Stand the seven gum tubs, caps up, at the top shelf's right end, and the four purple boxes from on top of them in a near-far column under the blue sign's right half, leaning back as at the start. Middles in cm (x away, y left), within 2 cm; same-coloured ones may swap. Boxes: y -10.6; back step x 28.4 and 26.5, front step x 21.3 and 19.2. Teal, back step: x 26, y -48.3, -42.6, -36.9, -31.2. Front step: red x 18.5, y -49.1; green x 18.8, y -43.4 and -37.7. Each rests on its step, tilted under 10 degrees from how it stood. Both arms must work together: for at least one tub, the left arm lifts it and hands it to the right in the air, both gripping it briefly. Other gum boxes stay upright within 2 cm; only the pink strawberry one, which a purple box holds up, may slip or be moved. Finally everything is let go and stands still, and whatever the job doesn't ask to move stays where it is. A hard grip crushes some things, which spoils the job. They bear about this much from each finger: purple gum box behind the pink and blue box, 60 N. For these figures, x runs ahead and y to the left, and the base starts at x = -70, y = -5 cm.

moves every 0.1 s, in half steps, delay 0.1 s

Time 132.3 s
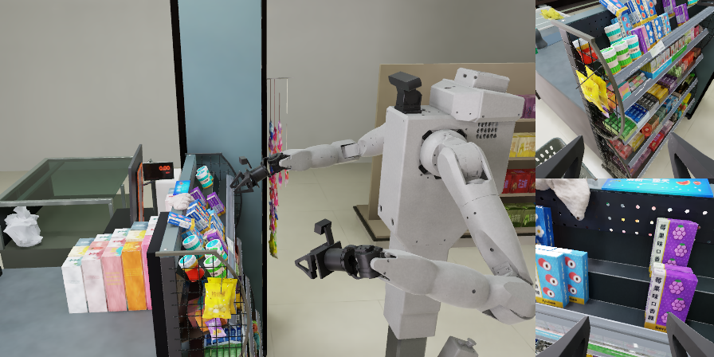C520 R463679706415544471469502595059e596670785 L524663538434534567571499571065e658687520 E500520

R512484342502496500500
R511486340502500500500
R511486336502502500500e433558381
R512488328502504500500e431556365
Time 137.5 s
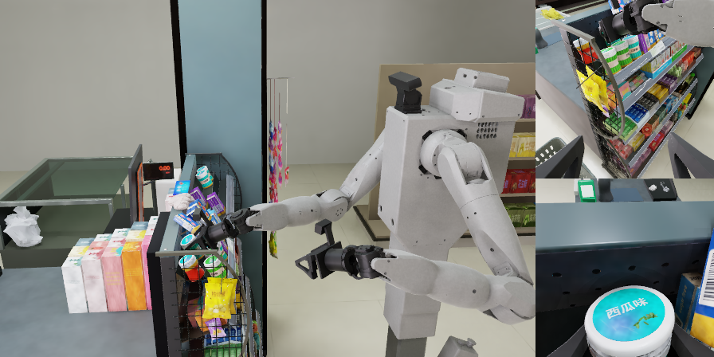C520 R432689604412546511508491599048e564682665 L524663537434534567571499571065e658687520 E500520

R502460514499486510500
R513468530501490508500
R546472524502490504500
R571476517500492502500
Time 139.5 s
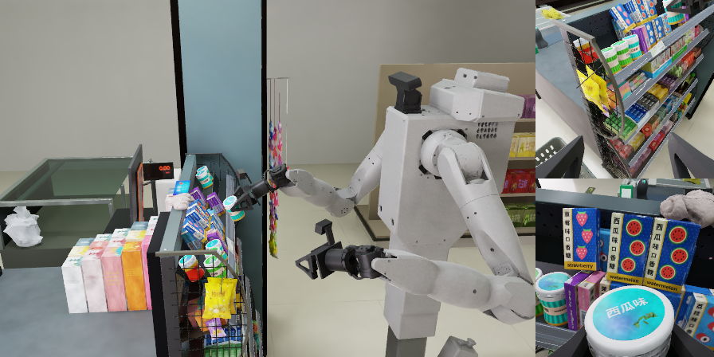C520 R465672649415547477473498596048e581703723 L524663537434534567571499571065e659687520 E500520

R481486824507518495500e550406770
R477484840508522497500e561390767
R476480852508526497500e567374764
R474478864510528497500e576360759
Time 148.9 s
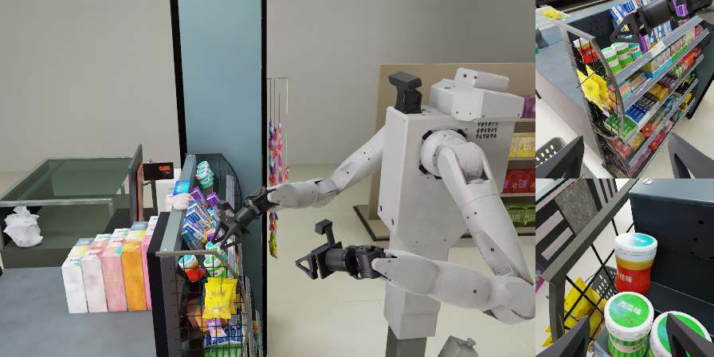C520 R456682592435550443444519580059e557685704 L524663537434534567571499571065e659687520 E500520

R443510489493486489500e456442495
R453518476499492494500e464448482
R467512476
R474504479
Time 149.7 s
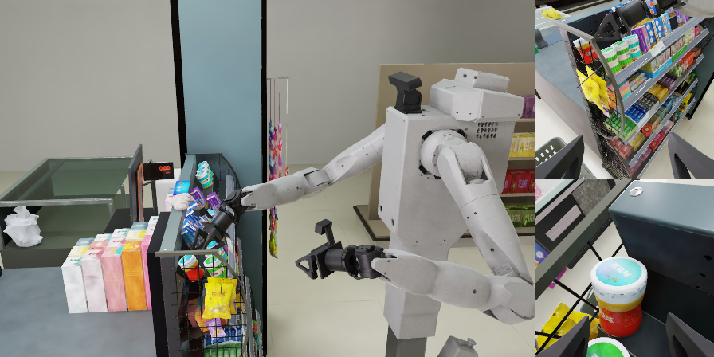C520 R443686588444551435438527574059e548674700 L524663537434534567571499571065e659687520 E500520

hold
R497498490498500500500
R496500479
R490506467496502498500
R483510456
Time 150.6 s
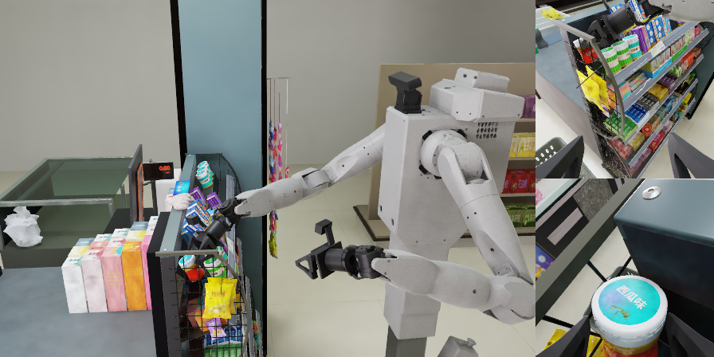C520 R438691579444551434440529574059e547670690 L524663537434534567571499571065e659687520 E500520

R491504491500500500483
R497500496500500500483
R500498498500500500490
R500498498500500500491
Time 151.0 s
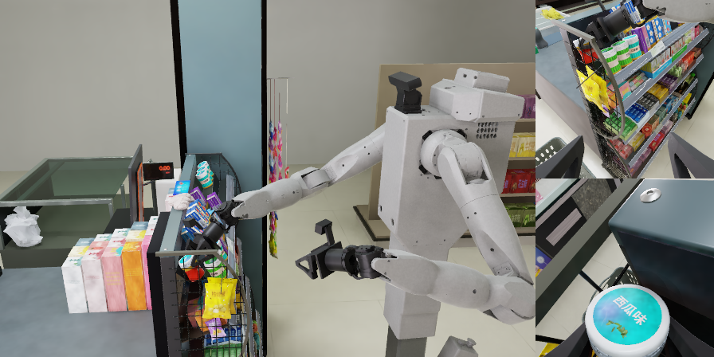C520 R436692578444551435440529574051e547669687 L524663537434534567571499571065e659687520 E500520

R499492506500500502491
R499486512499500506490
R496472520499500510490
R493460527499500512490
R494452530498500514490
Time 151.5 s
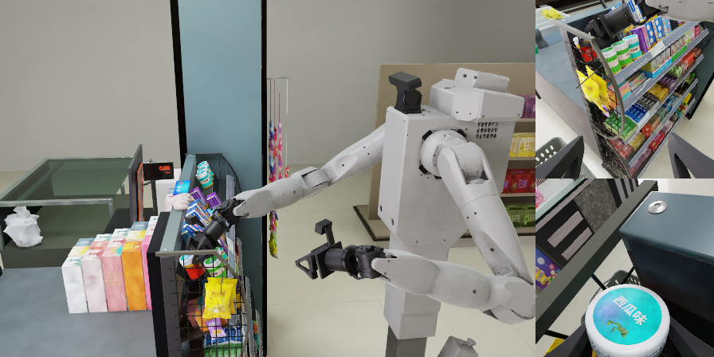C520 R437689579443548434438527573051e547669690 L524663537434534567571499571065e659687520 E500520

R499446528498502514490
R525452525499500510490
R549460524
R577470531
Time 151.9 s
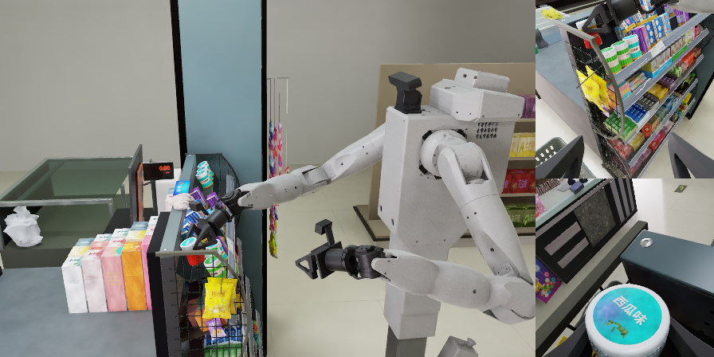C520 R439678583438543434436522574051e547671697 L524663537434534567571499571065e659687520 E500520

R590476537
R598474542
R595470546
R577476562
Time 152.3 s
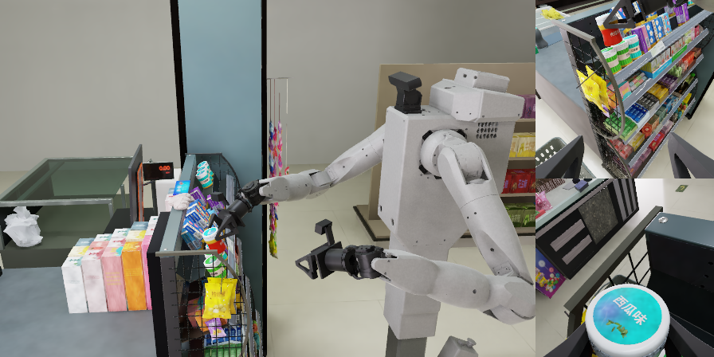C520 R457673590439543434436521574051e552679710 L524663537434534567571499571065e659687520 E500520

R555486577498498498490e523510593
R527498612e520494617
R505500642500500500490
R497500663498500500490
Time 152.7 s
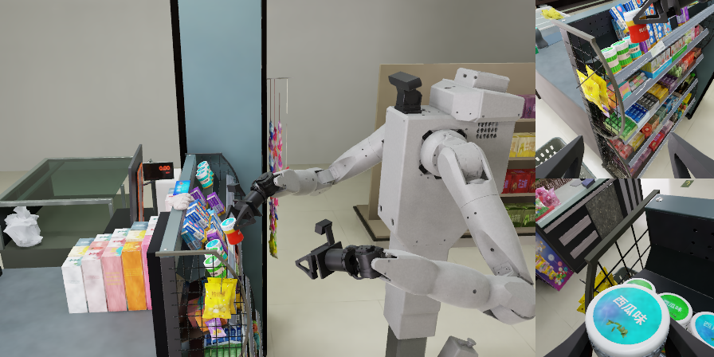C520 R468671601441544432434524572051e556682723 L524663537434534567571499571065e659687520 E500520

R504506670498498496490e546470653
R509510674500496496490e552458657
R508504686498496496490e561446662
R504500704498496498490e570436668
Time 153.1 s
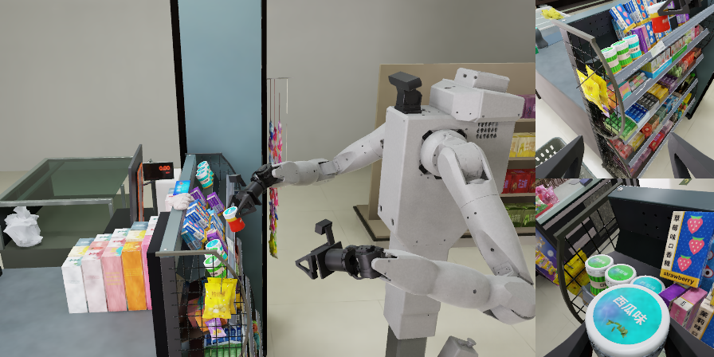C520 R468672625443544431434525571051e562679746 L524663537434534567571499571065e659687520 E500520

R500498720498496496490e580426669
R498500731e587416666
R495500741498496496490e594408660
R490500751498496496490e595402650
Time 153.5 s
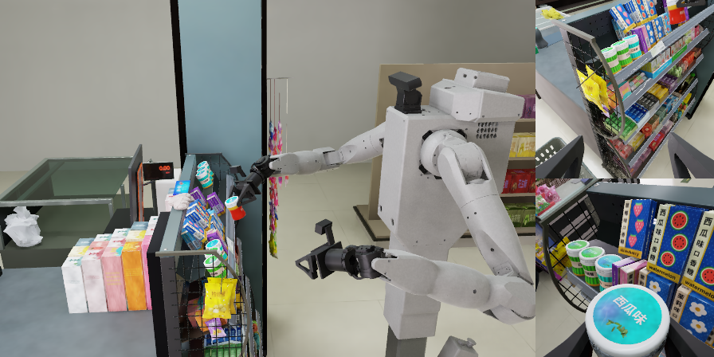C520 R468672653446543428432528568051e571670767 L524663537434534567571499571065e659687520 E500520

R485496760500496496490e594398638
R478494765500496496490e590400624
R471494771500498496490e584402607
R470494764500498496490e574410587
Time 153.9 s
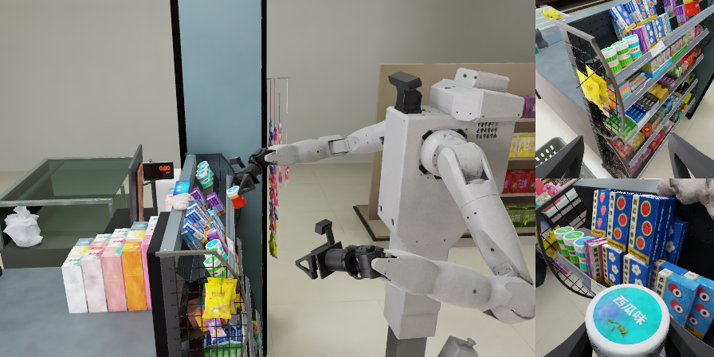C520 R467672677450543425430531565051e581661782 L524663537434534567571499571065e659687520 E500520

R471494754e560422570
R471494726502502498490e543438547
R472496684502504498490
R461498620
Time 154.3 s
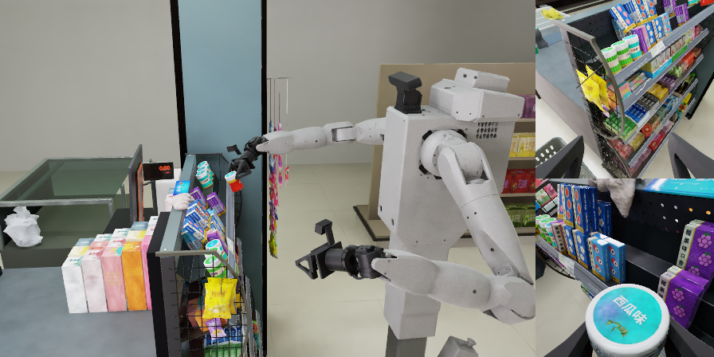C520 R461672726452545425430532564051e591648795 L524663537434534567571499571065e659687520 E500520

R448498581498498500490
R419502557
R399502537
R404506513
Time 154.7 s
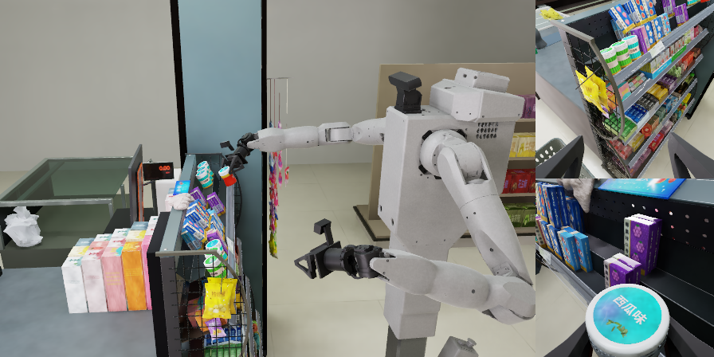C520 R451675744453546425430533564051e585648791 L524663538434534567571499570065e658687519 E500520

R417510501
R446510494
R465508492
R485502494
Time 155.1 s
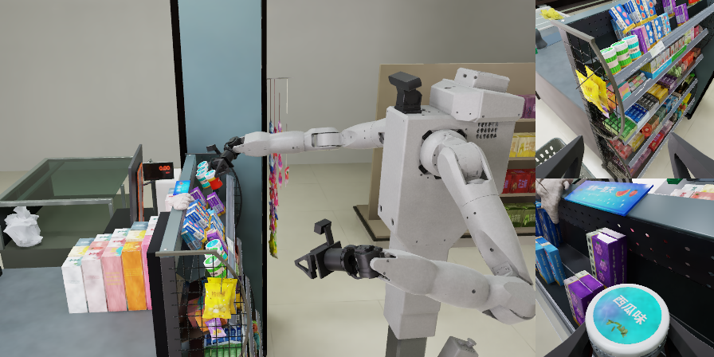C520 R437679745453545424430533563051e571652780 L524663538434534567571499570065e658687520 E500520

R494494501
R498490502
R500490502
R500490502
R500490502
R500492504
R500492504
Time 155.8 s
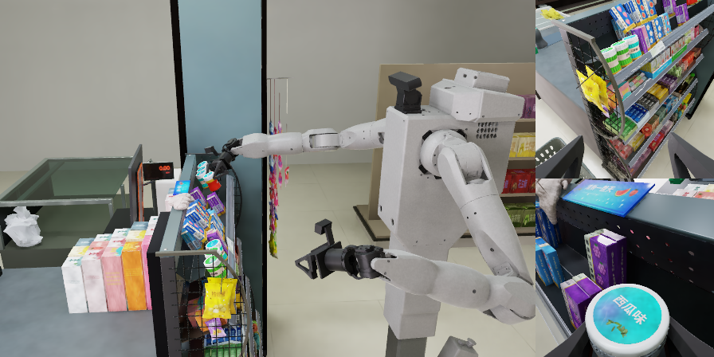C520 R435680744453545424430533563051e569652778 L524663537434534567571499571065e658687520 E500520

R500494502
R500496500
hold
hold
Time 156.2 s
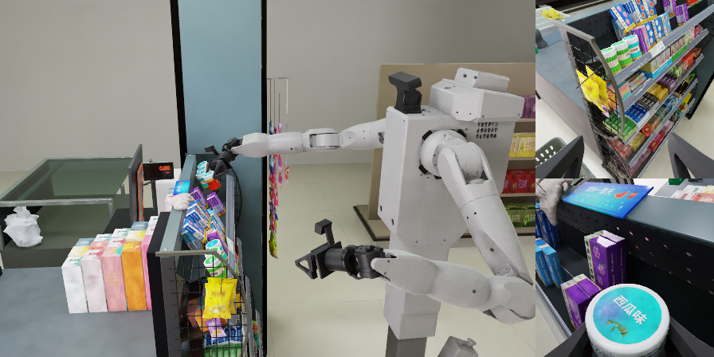C520 R435680744453545424430533563051e569652778 L524663537434534567571499571065e658687520 E500520

hold
R492504499
R486510498500500498490
R468526498500500496490
R455538487501498494490
R454540480
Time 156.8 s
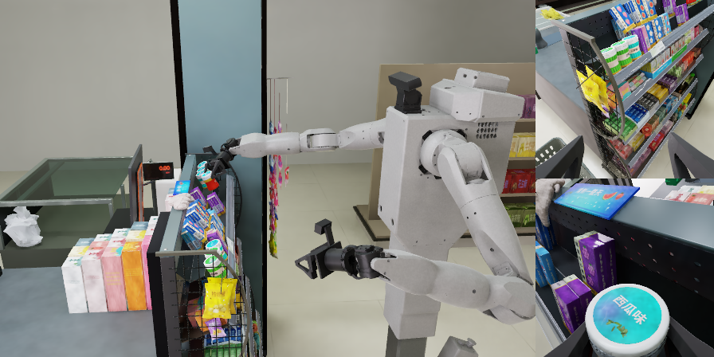C520 R432682747452545424431534564051e565652774 L524663538434534567571499571065e658687520 E500520

R461530475500498496490
R472520483
R479512490
R491506491
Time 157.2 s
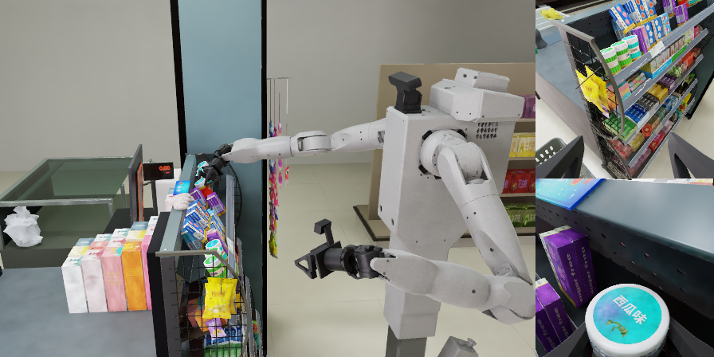C520 R425689745454547425431535564051e556651763 L524663538434534567571499570065e658687520 E500520

R496504496
R500502496500500500518
R500502496500500500518
R502504496500498498514
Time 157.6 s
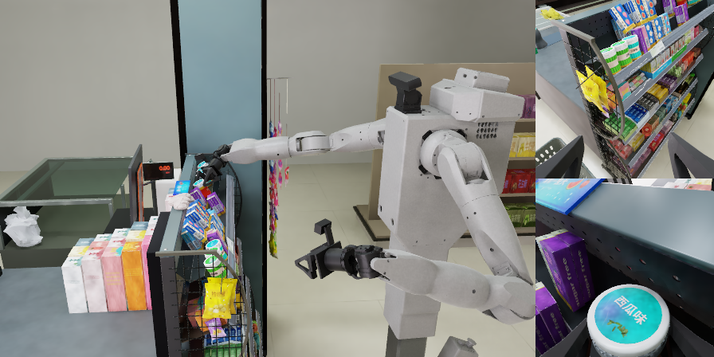C520 R424689744454546424431535564060e554651761 L524663538434534567571499571065e658687520 E500520

R502504498
hold
R501502494
R500502496
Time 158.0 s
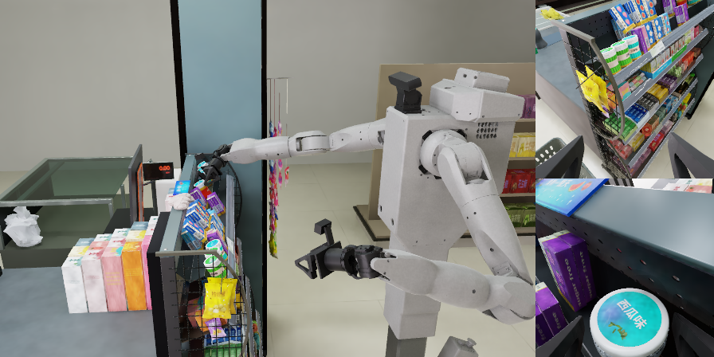C520 R424689745454546424431535563068e555651762 L524663538434534567571499571065e658687520 E500520

R504498502502502502500
R509494509502504502500
R522488519504512504500
R528484539507522505500
R534490536514526504500
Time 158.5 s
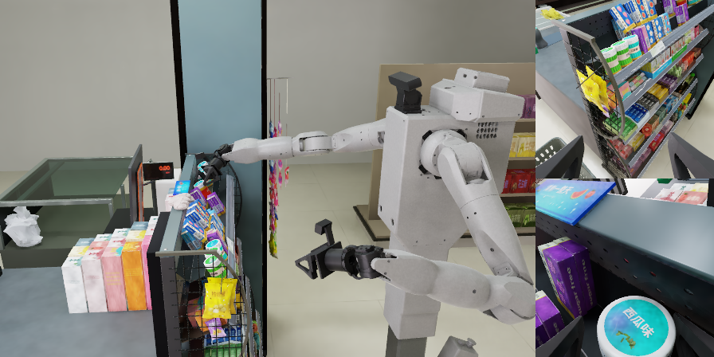C520 R424687743448546428434531568068e560653767 L524663537434534567571499571065e658687520 E500520

R531496524518530500500
R527496507516530500500
R527496495516528500500
R521502492516530500500
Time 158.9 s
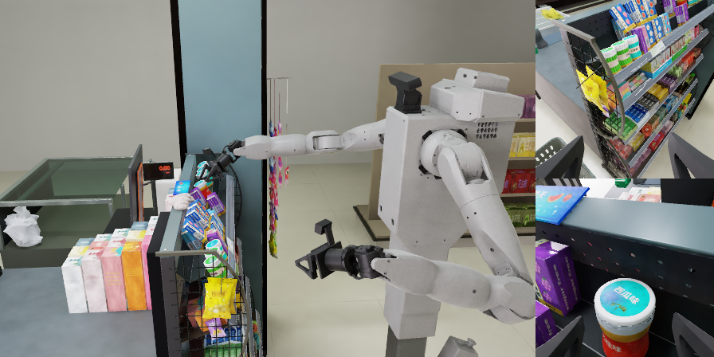C520 R428684749432552448451521585068e573655780 L524663537434534567571499571065e658687520 E500520

R519504490516530500500
R515504490516530500500
R514504486516532498500
R510502483516532500500
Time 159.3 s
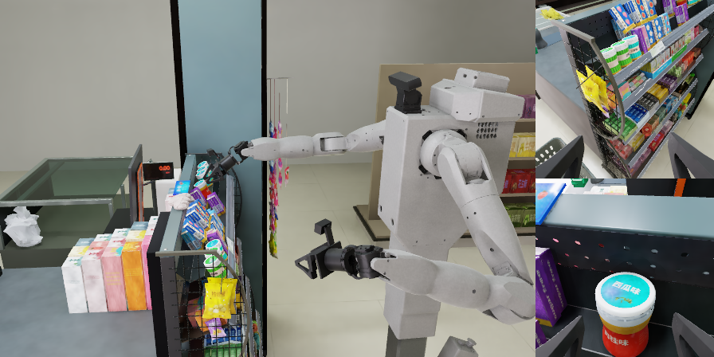C520 R430684748422557474474509596068e579659782 L524663538434534567571499571065e658687520 E500520

R507502477516530500500
R504508470516532500500
R502510468516532500500
R496512469512528501500
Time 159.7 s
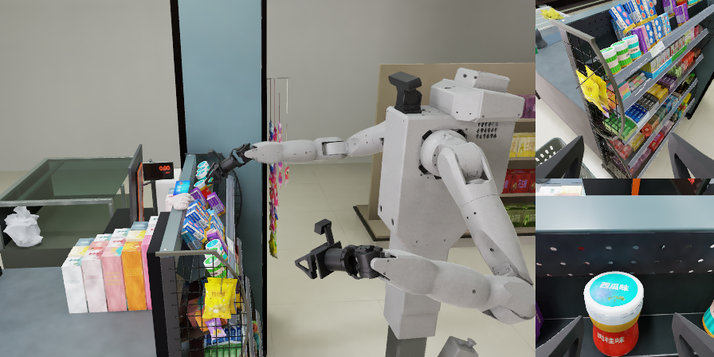C520 R431684748418557503500494600068e578664778 L524663538434534567571499571065e658687520 E500520

R489512475510524501500e472516462
R488508484506516501500e477502475
R489498491504508500500
R491488505502506502500
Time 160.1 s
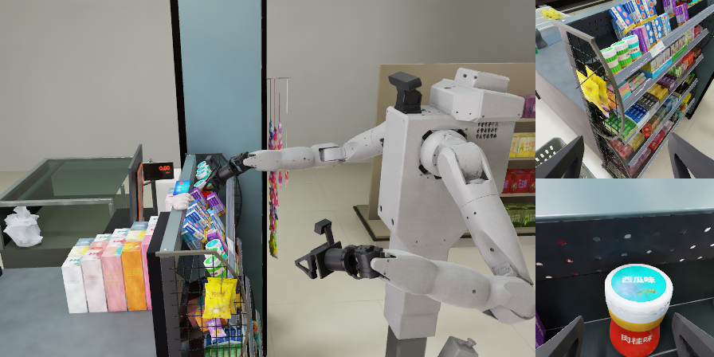C520 R430688742420557518513488598068e574669772 L524663538434534567571499571065e658687520 E500520

R495492507
R497496506
R500496504
R500496504
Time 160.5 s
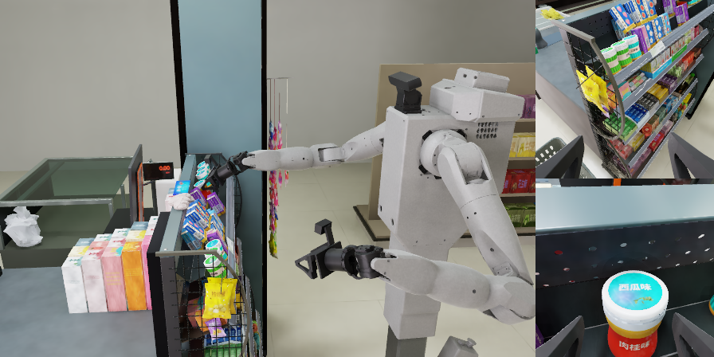C520 R429687743420556520516487598068e573669771 L524663537434534567571499571065e658687520 E500520

R500496504
R498496502
R498496502
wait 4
R498500502502504500500
R496502504504508500500
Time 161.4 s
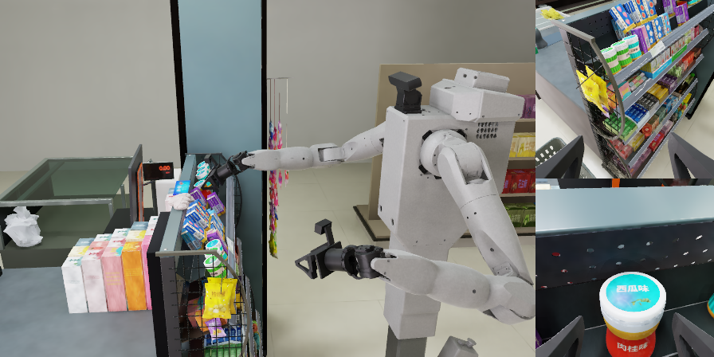C520 R429687743420556521516487598068e573669770 L524663537434534567571499571065e658687520 E500520

R492508501506512501500
R490510499508516501500
R486512498506512501500 L493498507498500498500
R484516496504506500500 L484498512498502496500
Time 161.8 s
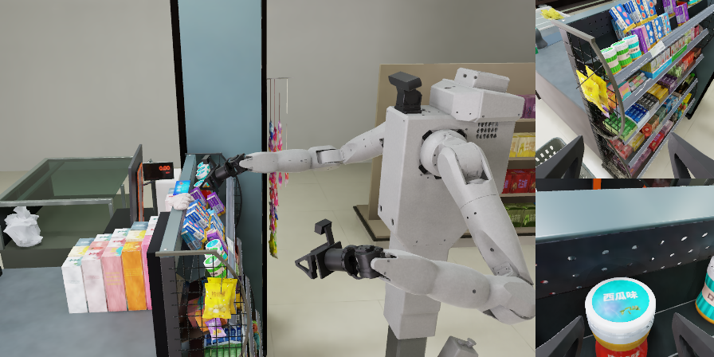C520 R427688745422554532526482595068e570670766 L524663537434534567571499571065e658687519 E500520

R484516502 L465492526497504494500
R481512506 L448490534495506491500
R488504503498500500473 L437482539495508491500
R496500502500500500473 L433476536493508491500
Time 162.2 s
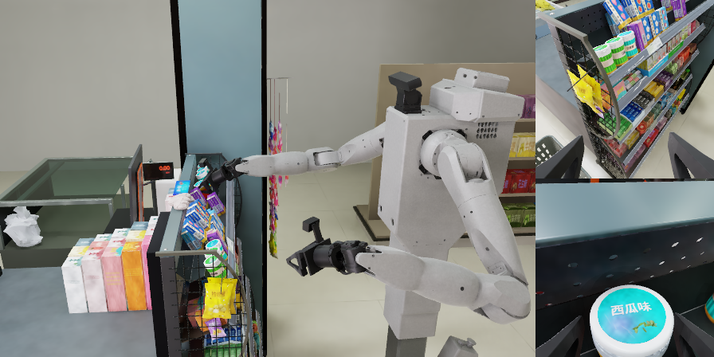C520 R424691745422553534528481594062e568671763 L517664544439539569573496568065e651684517 E500520

R500500498500500498486 L431476538493506491500e417456474
R500500498500500498490 L426478543493508489500e410454477
R502492498500500504490 L424478547493508489500e401456484
R502486500499500508490 L416478548493508487500e390458493
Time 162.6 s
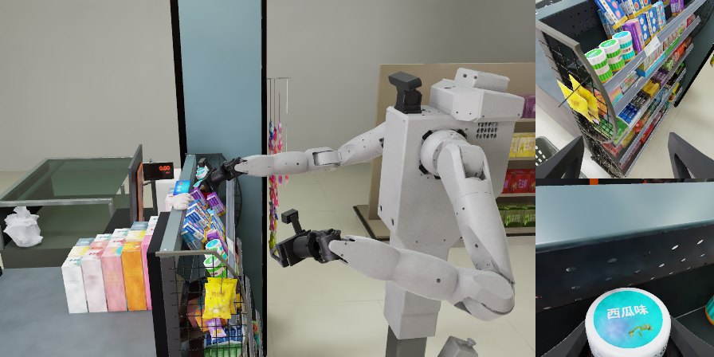C520 R423691745423554534528481594053e567671763 L508664551444544570576493565065e639679513 E500520

R507478505499500512490 L411478556492510487500e379456500
R515470510500500516490 L404478561492512485500e368454508
R533466524501500512490 L395476566490512483500e359452515
R550472534 L389474571490512483500e348446524
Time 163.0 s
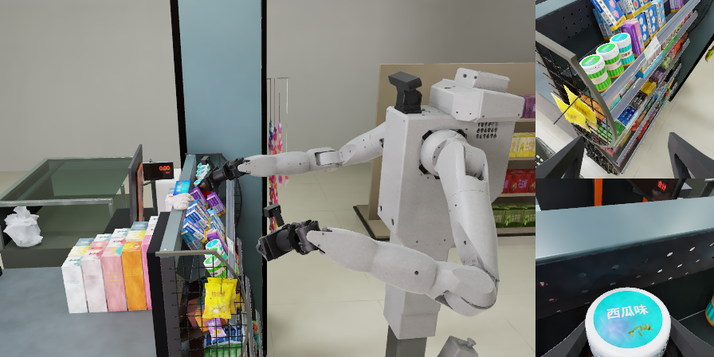C520 R424687744418548532529485595053e569671764 L498663557450549571578490562065e627675513 E500520

R569474547e560502554 L382474580490514481500e339444533
R580472552e571500559 L375474586490514481500e330436542
R579482566502498496490 L370474591489516478500e325430549
R571496577501494492490 L366472595487516478500e318422559
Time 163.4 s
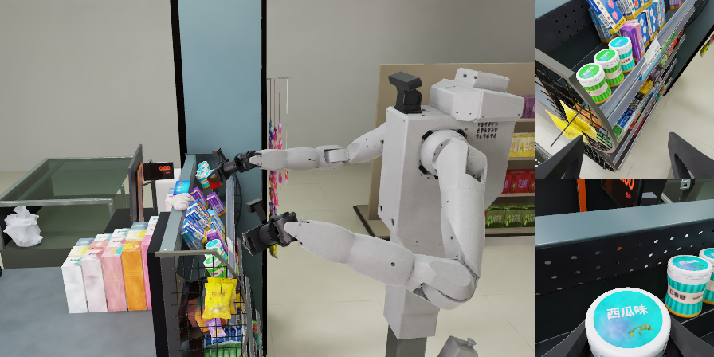C520 R437679752417545532529486595053e581670776 L487663565457554572580486558065e612671515 E500520

R559498608499490490490 L361478600487518474500e312414570
R555490632499490490490 L358482606485520472500e307406579
R553488643499488490490 L360490610484522470500e308398592
R554490652499488488490e579396582 L362498612482524468500e306392602
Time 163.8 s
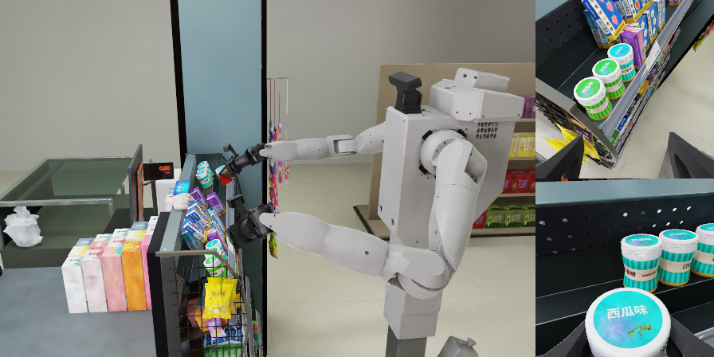C520 R447680769418551525521488597053e594661790 L476664573466559573582481554065e597666520 E500520

R540496654499490490490e563408564 L368510613480526465500e309386612
R525502660501494490490e545424546 L373518614478528463500e312380624
R503504645505500495490 L382528613479528461500e318376637
R486500619 L388536609477530461500e322374656
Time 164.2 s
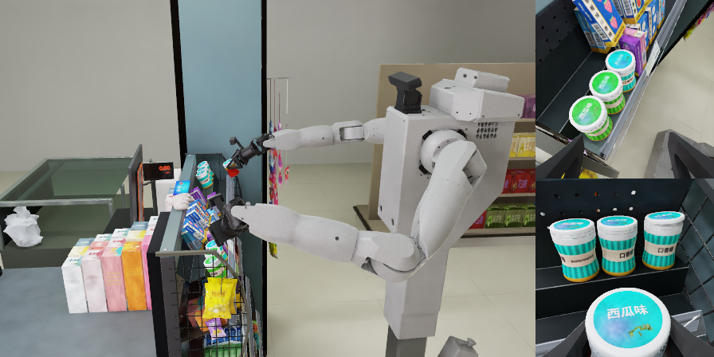C520 R453680796419556518514488598053e603648800 L465668582479565573583473548065e580659529 E500520

R475506574 L401542607476528463500e336382662
R472514551 L411544602478526467500e351390670
R471514525 L431540593481520474500e382412649
R473512507 L449534579484516482500e413434625
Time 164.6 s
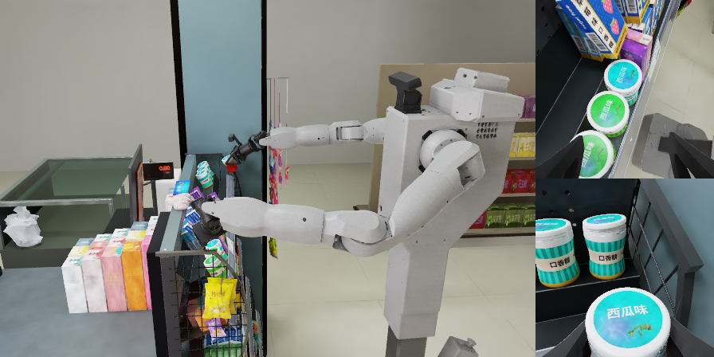C520 R449682812420556520515487598053e601648799 L455676595498571570584463540065e564649545 E500520

R484504498 L468530567489510489500e445460588
R494498497 L483528556495504495500e472486553
L497518542
R500494502 L502524516
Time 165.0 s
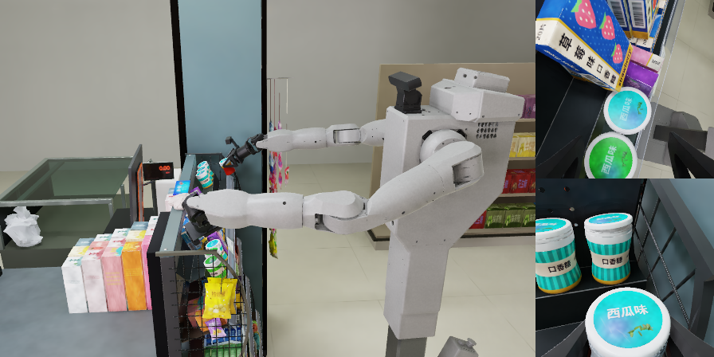C520 R446685811420557518514488598053e598651797 L450682608507575566584460537065e554643559 E500520

R502494502 L502518502
R502494502 L502510500
R502494504
R502496504
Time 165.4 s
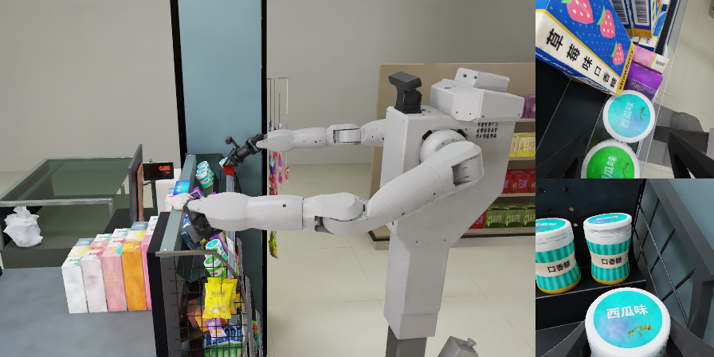C520 R446685811420556518514488598053e598651797 L450685608507575565583460538065e554644560 E500520

hold
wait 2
R490504503
R479512504
R459526503
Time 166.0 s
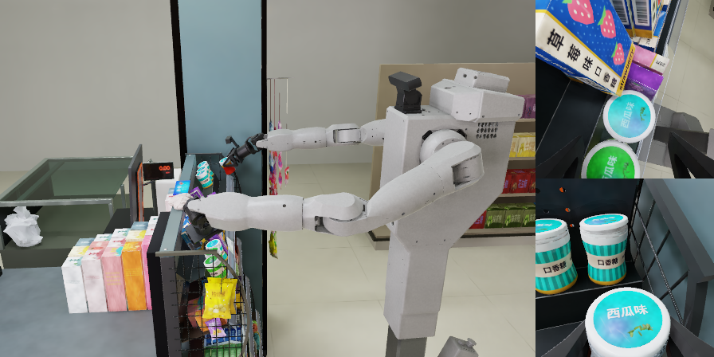C520 R446684813420556520515487598053e597652796 L450685608506575565583460538065e554644560 E500520

R443542491496500502490
R453546489
R469538488
R489528495
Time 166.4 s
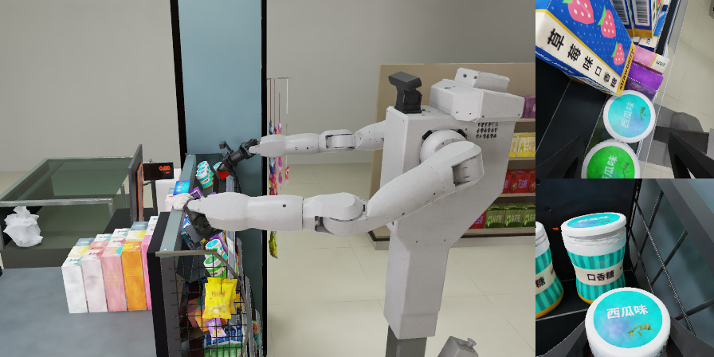C520 R438692814420556520516488598053e590657790 L450685608506575565583460538065e554644560 E500520

R500518504
R502508502
R500506498
R500502498500500502514
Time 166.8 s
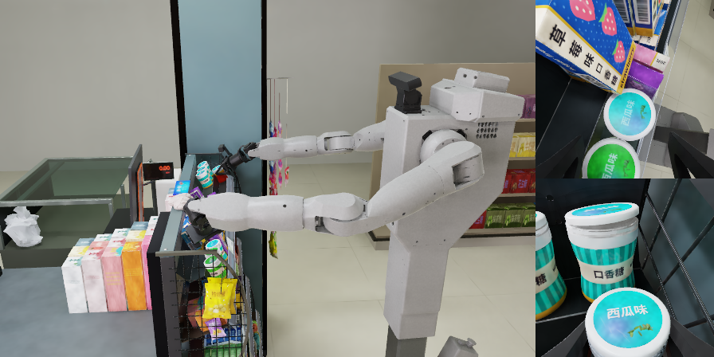C520 R437696813419556519515489598053e588658788 L450685608506575566583460538065e554644560 E500520

R498502498500500502510
R498502498500500500506
R500504496
R500502496
